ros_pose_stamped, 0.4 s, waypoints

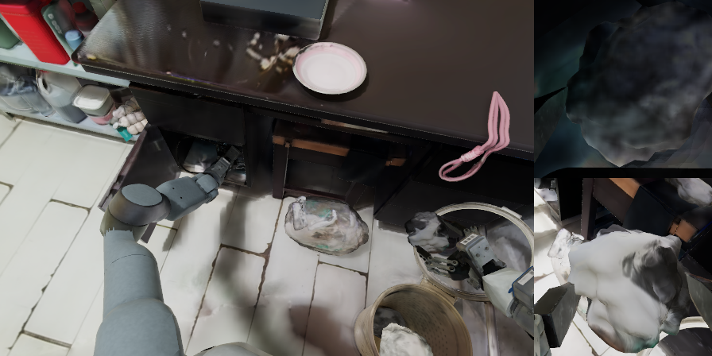R 439 -168 565, 58 57 -58, 80 -53 28, 80. L 706 452 194, 92 3 -39, -15 -90 -42, 101. Camera 111 81 1195, 44 18 -88, 39 -92 0
right_pose: {position: {x: 0.4388, y: -0.1682, z: 0.5648}, orientation: {x: -0.749, y: -0.477, z: -0.450, w: 0.097}}
right_gripper: {position: 0.0800}
left_pose: {position: {x: 0.7057, y: 0.4525, z: 0.1938}, orientation: {x: -0.814, y: 0.181, z: -0.534, w: 0.137}}
left_gripper: {position: 0.1012}

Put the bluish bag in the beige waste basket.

right_pose: {position: {x: 0.4389, y: -0.1681, z: 0.5648}, orientation: {x: -0.749, y: -0.478, z: -0.450, w: 0.097}}
right_gripper: {position: 0.0397}
left_pose: {position: {x: 0.7086, y: 0.4533, z: 0.1923}, orientation: {x: -0.814, y: 0.181, z: -0.534, w: 0.139}}
left_gripper: {position: 0.0610}
